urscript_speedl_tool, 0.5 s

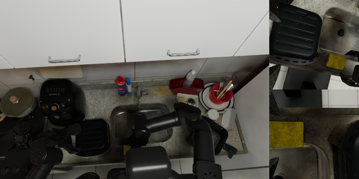R -23 1315 195, -18 98 0, -2 -1 100, 91. L -314 1136 205, 32 94 10, 32 0 -95, 90. Camera 1377, 0 91 42, 100 0 0

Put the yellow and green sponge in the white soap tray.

speedl(in_tool([-0.006, 0.001, 0.038, -0.01, 0.00, 0.00]), a=5) # right
rq_move(12) # right
speedl(in_tool([0.000, 0.000, 0.000, 0.00, 0.00, 0.00]), a=5) # left
rq_move(12) # left
